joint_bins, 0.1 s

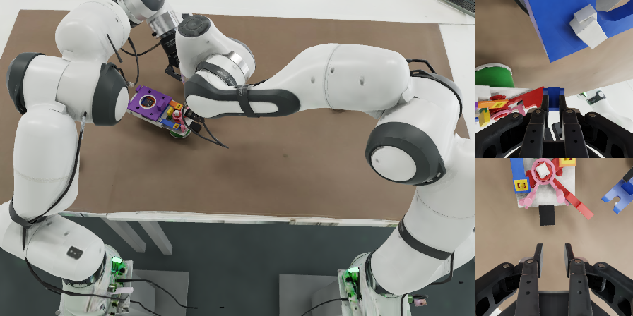R joints 26 21 28 -100 -12 119 -2, 397 105 133, 1 1 -100, 88 -47 1, 29. L joints -26 36 14 -83 -43 79 -11, 519 137 114, -61 -48 -63, 31 -88 37, 16. Camera -181 9 1031, 44 0 -90, 3 -100 2

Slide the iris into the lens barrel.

128 129 127 126 127 132 129 86 125 128 128 133 140 123 129 2
